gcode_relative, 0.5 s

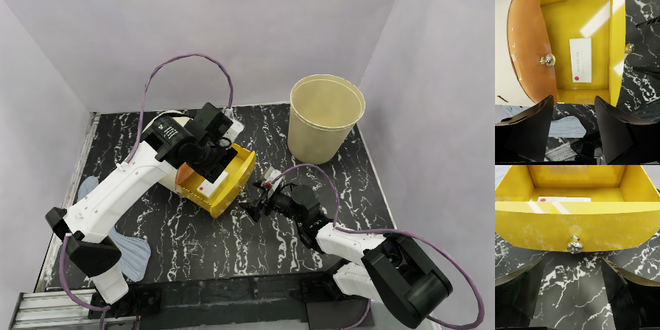R 266 -70 129, 57 81 -14, 82 -58 -1, 79. L 295 42 257, 48 -15 -86, -64 -73 -23, 58. Camera -85 -47 869, 52 -3 -85, -6 -100 -1

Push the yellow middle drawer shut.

T1 G91 G1 X15.5 Y20.0 Z-0.1 A0.3 B0.0 C0.0 S79.8
T2 G91 G1 X-2.1 Y54.7 Z11.8 A-3.6 B-1.5 C7.6 S57.1
